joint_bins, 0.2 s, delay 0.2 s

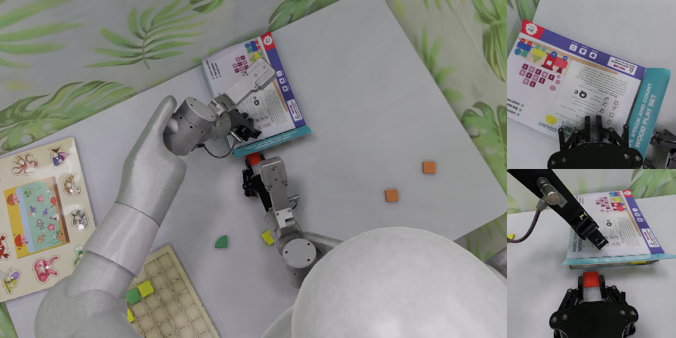R joints -14 6 -44 -94 16 7 -51, 387 -46 23, 89 -9 -44, -10 -99 0, 24. L joints -55 14 75 -70 -30 46 -30, 476 -65 51, 17 -49 -85, -95 -32 -1, 9. Camera 120 92 1124, 23 -11 -97, -44 -90 0

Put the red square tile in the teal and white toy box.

128 128 127 128 128 128 127 48 128 128 128 128 128 128 128 35
